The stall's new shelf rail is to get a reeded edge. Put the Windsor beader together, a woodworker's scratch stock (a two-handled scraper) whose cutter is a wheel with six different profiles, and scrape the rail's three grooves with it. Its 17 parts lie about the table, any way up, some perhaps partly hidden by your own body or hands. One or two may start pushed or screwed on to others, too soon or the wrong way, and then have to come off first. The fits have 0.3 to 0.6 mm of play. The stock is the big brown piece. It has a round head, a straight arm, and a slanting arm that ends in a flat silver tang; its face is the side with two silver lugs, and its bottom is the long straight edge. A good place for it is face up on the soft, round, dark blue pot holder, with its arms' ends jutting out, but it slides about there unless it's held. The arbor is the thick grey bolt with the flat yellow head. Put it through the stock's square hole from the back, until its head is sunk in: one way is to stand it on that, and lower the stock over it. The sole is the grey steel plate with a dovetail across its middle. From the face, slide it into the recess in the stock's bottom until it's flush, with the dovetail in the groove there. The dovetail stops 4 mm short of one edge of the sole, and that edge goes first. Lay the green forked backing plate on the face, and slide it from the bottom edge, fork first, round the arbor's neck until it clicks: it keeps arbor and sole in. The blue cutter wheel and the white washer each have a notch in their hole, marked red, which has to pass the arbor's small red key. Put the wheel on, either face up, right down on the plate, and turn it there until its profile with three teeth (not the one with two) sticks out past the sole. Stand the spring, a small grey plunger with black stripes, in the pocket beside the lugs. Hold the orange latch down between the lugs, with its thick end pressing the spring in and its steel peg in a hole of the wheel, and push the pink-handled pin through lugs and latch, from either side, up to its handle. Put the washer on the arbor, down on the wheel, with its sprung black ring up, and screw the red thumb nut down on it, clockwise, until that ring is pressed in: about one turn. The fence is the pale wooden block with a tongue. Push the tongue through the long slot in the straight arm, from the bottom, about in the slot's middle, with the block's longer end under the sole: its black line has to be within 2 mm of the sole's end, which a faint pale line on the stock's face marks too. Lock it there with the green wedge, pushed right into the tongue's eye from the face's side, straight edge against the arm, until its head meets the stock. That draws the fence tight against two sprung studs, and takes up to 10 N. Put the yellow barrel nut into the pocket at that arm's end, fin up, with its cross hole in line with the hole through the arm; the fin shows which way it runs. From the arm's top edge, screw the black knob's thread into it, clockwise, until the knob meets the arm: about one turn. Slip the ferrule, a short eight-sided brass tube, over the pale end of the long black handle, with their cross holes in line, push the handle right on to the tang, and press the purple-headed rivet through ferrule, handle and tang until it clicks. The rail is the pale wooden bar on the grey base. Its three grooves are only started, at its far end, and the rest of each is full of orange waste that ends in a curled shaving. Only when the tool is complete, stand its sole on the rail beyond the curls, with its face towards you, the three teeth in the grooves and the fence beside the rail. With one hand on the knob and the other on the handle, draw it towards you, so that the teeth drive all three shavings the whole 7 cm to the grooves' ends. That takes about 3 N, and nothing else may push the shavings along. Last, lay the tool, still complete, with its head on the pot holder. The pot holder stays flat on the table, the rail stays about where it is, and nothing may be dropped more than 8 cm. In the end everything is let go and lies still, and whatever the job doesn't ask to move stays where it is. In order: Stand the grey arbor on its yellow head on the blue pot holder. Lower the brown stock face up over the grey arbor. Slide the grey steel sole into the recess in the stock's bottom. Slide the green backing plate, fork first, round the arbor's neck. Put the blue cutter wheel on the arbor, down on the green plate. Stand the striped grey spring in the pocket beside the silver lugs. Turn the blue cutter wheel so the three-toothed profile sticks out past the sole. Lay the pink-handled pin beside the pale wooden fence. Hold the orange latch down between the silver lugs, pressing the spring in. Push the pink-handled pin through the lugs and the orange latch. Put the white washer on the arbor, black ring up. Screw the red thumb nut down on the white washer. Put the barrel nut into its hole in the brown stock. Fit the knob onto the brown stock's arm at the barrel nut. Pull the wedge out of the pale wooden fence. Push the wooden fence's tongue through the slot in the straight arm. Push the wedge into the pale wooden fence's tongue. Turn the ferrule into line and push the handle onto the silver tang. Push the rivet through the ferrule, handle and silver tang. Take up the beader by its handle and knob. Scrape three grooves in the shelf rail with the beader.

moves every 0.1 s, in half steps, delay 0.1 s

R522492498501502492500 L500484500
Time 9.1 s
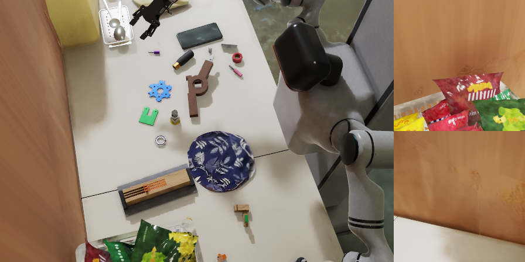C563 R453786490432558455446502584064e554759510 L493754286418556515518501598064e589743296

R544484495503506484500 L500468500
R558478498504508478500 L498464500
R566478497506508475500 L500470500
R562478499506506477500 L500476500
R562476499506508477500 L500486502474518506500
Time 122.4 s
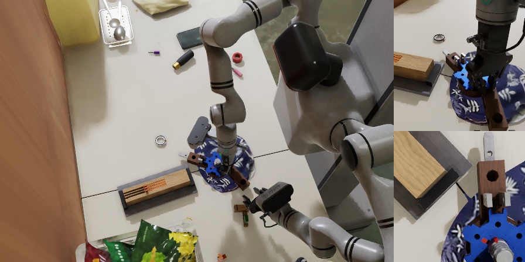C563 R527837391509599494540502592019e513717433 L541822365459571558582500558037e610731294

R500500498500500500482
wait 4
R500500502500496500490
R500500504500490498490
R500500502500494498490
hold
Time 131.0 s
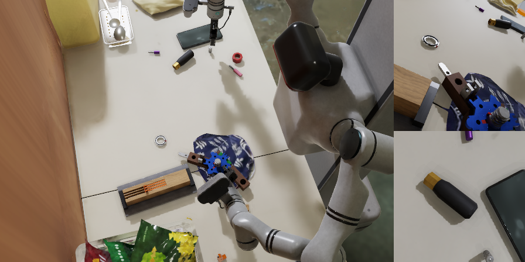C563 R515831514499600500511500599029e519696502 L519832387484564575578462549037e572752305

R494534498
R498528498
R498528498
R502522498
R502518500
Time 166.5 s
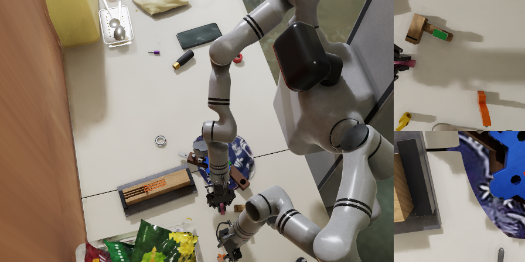C563 R521845360507592463598500520013e518738434 L519817321478597490543501410030e567710295

R500500500500500500505
hold
hold
hold
hold
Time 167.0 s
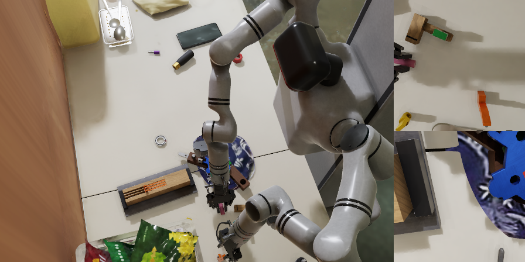C563 R521845360507592463598500520019e518738434 L519817321478597490543501410030e566711295

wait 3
L500524502
L502548502
L506558504
L506550506
L504540506
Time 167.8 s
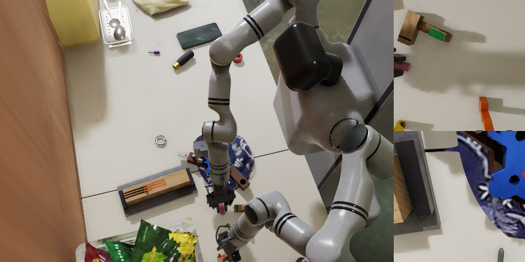C563 R521845360507592463598500520019e518738434 L519827321478597490543501410030e566717295

L502534504
L500528500e506532500
L500520500e508528499
L500518500
L498516500
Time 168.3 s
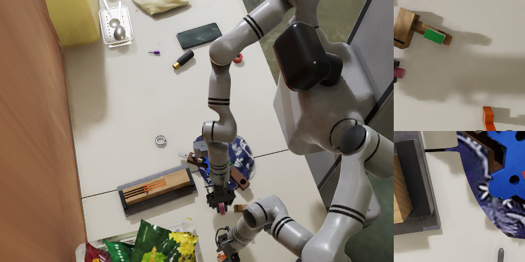C563 R521845360507592463598500520019e518738434 L519833321478597490543501410030e566724295

L498514500
L500514500
L500512500
L500512500
L500508500
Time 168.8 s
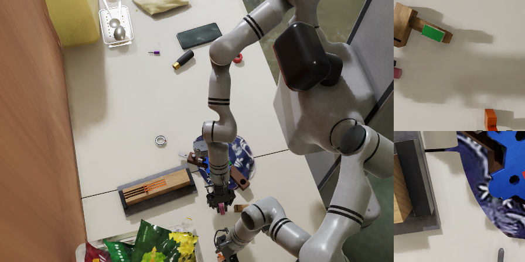C563 R521845360507592463598500520019e518738434 L519836321478597490543501410030e566726296

hold
hold
hold
L500500500500502500469
L500500500500502500469
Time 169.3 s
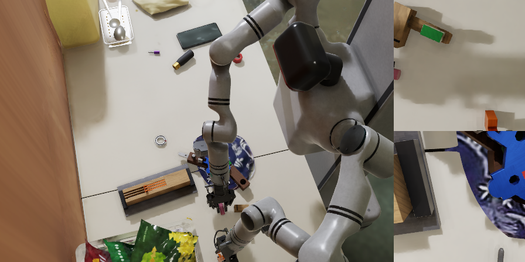C563 R521845360507592463598500520019e518738434 L519836321478597490543501409018e566727296

L500500498500500500481
L500500498500500500488
L500500498500500500488
L502500500500500500488
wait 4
R499480508 L500478500
R497462516 L500458500
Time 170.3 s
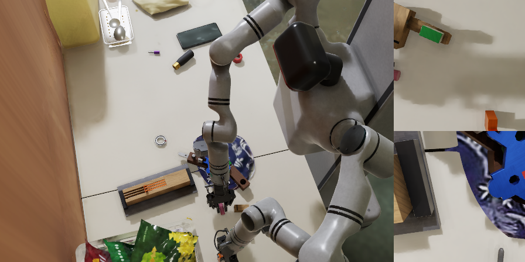C563 R523844360508592463598499519019e516737435 L520835321478597491542501409012e566726296

R480448526500494502500 L491454509504494504490
R470442534500492502500 L489460519510488505490
R476460524 L493476515508490503490
R472464528500494502500 L493490519510488503490
R471456538500488502500 L492496529514482503490
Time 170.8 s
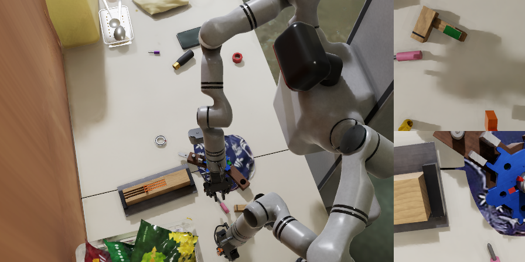C563 R519832367510593464597499526019e510727442 L518827325476597495550508414012e567721294

R459450545500490502500 L491496535518482503490
R461450545500490500500 L491496535518482503490
R463450545500490500500 L490496533516480503490
R463452545500490500500 L491496535516480503490
R463452545500488500500 L491496537518482503490
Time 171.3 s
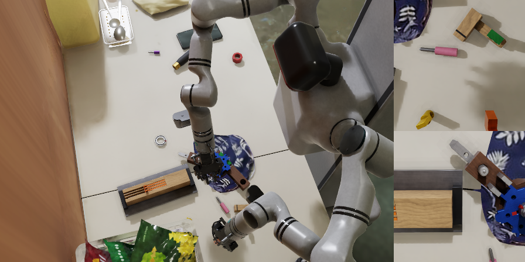C563 R511819377514593465593500537019e505720453 L515826333473596505564521426012e569723294

R463452547500490500500 L491496537518482503490e516522497
R465452547500490500500 L491496535518480503490e514524499
R465452547500490500500 L495498536520480501490
R463450545500490500500 L491496539520480501490
R467456541500490500500 L491496535518482501490
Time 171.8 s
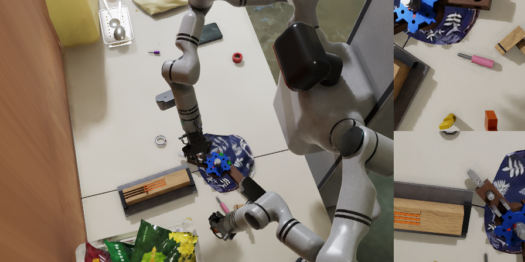C563 R503807388518592466588500548019e504715463 L513825341470594515576533444012e572727294

R472464534500492500500 L489496539522478498490
R476468532502494500500 L487494545526472498490
R483480519 L484494551528472498490
R492492507 L488494553528474498490
L486494551530474496490
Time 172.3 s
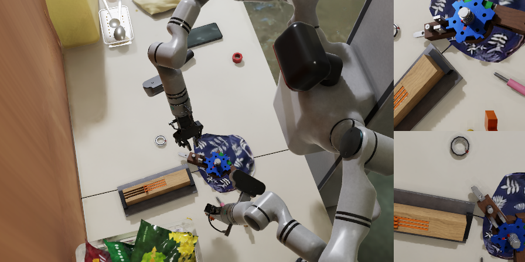C563 R498800394520593468585500552019e504712466 L510824352467590528586541471012e574733295

L488494551530474496490
L486492551530472494490
L486494553530476494490
L484492551529476492490
L486492551529474492490
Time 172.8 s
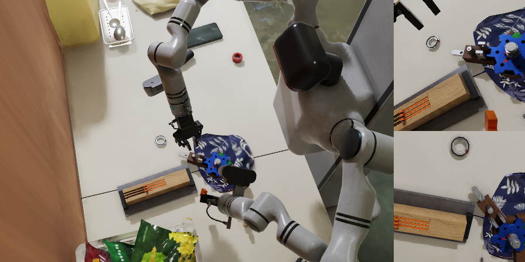C563 R498800394520593468585500552019e504712466 L507823364464583543592539502012e576740297

L486492551529476492490e513544519
L486494551531478490490e512544521
L488494551531476488490
L486492553531476488490
L486492551531478488490
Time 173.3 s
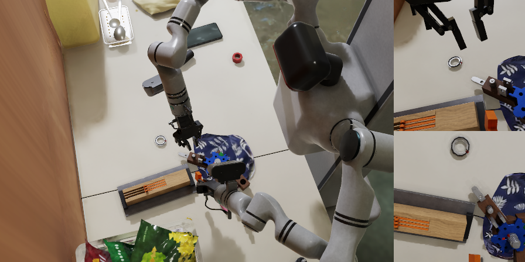C563 R498800394520593468585500552019e504712466 L504821377460573555591526531012e578749301

L485492547529482488490
L490492531520488493490
L492492527516490495490
L492494525516490493490
L492496523514490493490
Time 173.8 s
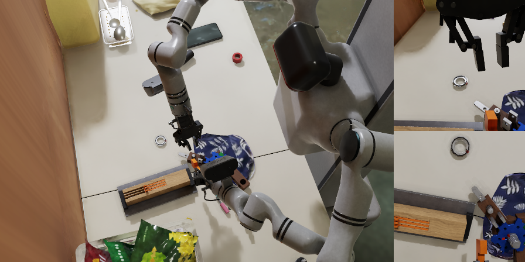C563 R498800394520593468585500552019e504712466 L502820385459566563588511545012e579755305

L491496519512492495490
L493496515510494497490
L493496515510494495490
L493496515510494495490
L493494517510494495490
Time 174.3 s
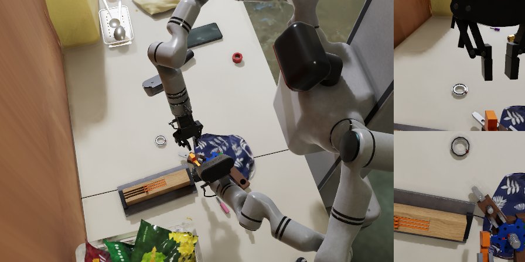C563 R498800394520593468585500552019e504712466 L501820389459562566586503551012e579757307

L495494512508496497490
L496496506
L496498500
L496498500
L496498500
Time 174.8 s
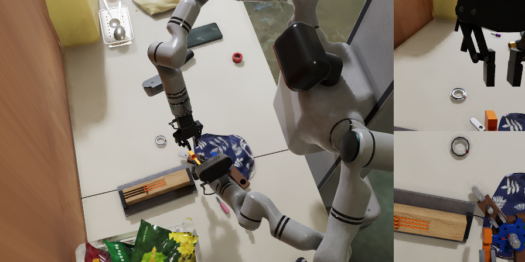C563 R498800394520593468585500552019e504713467 L501819390458561567585500552012e579758308

L496498502
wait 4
R495522508
R491544517
R492562523
R493560519
R497544512
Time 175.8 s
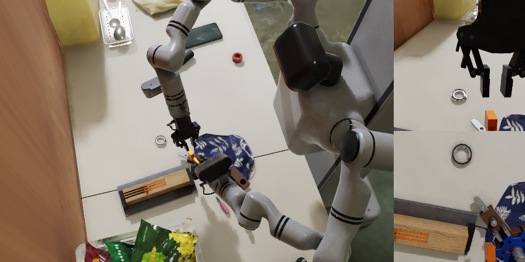C563 R496810398519593468585501553019e504717468 L500819391458561568585500553012e579758308

R500534504
R502532500
R504524502
R506520498
R504520494
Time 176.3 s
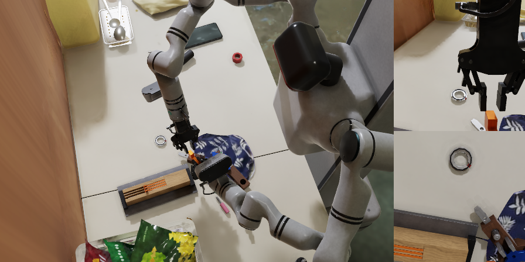C563 R496816398519593468585500552019e504722467 L500819391458561568585500553012e579758308

R506522496
R506514498
R506514498
R504516496
R506518496
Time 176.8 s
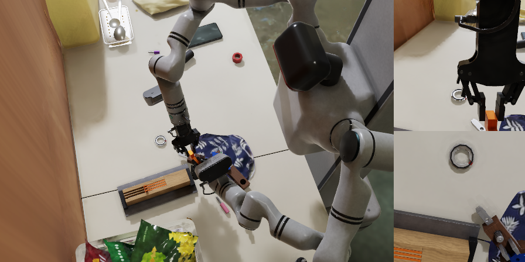C563 R496819397519593468585500552019e504724466 L500819391458561568585500553012e579758308

R506518496
R504512498
R502508500
R502504500
R502504500
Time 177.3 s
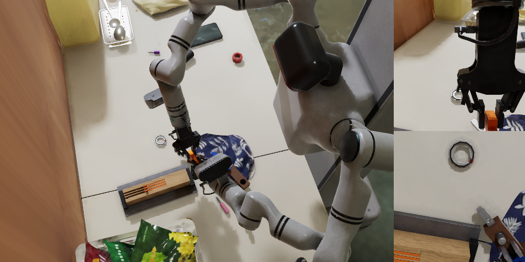C563 R497821396520593468585500552019e505725465 L500819391458561568585500553012e579758308

R502504500
R502504502
R502502502
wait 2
R500500500498500498481
R500500500498500498481
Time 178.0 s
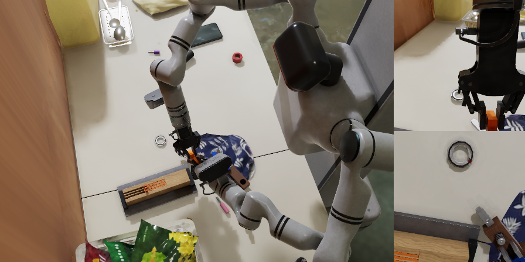C563 R497822396520592467585500553012e505725465 L500819391458561568585500553012e579758308

R502500500500502498489
R502500500500500500489
R500500500500500500489
hold
hold
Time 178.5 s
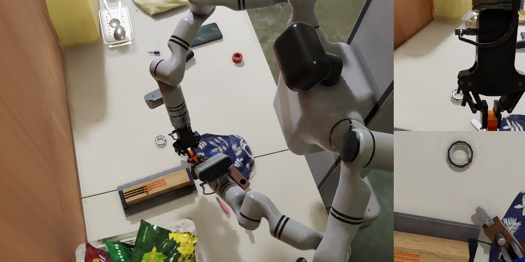C563 R497822396520592467585500552012e505726465 L500819391458561568585500552012e579758308

hold
hold
L500500500500500500514
L500500500500500500508
L500500500500500500506
hold
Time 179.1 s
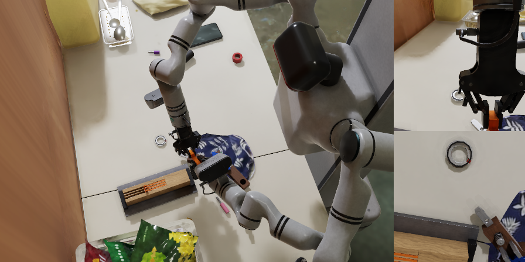C563 R497822397520592467585500552012e505726465 L500819391458561568585500553020e579758307

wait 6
L511488485
L520474470
L527472454496500498500
L530474448494502498500
L534498441482508495511
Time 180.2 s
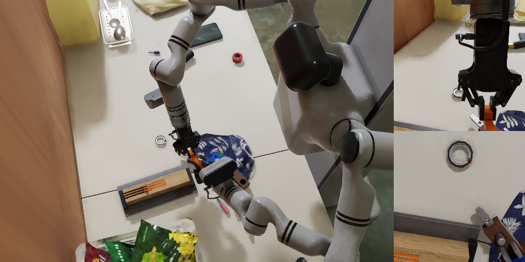C563 R497822396520592467585500552012e505726465 L504813383458562567585501552020e582753303

L536522437471510492511
L519516460480508495508
R502498502502494504490 L519516460479510493500
R502496504505488508490 L528524448475514490500
R500496502502490506490 L519518460481510493500e489484493
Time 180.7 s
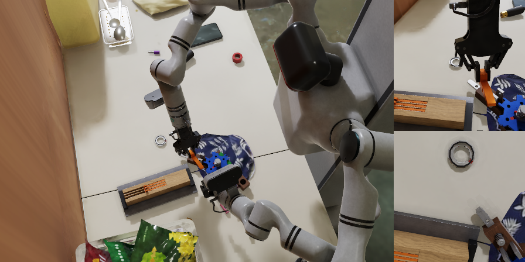C563 R498821396519593469583501556012e505725465 L511818370469577555590505543030e581745298

R496494506505486510490 L521518460481510493500
R499494512509478515490 L528524450475514492500
R500492506507482512490 L521518460479512493500
R498492506507482510490 L519518460481512491500
R499494510509476513490 L526522450477514490500
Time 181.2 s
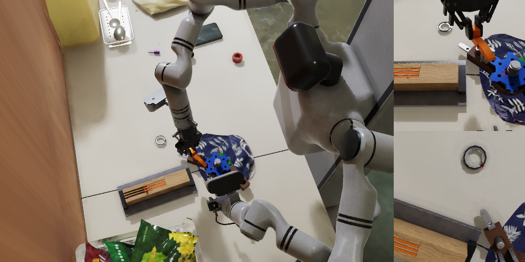C563 R497820398515596477574505568012e504721462 L516823360479587544594506534030e577740296

R501494508507482510490 L519516460481510491500
R500494506507484508490 L516514467485510493500
R499494510509484509490 L518516467485510493500
R502494506507484510490 L520514466485508491500
R502496506506486506490 L512510475489508493500
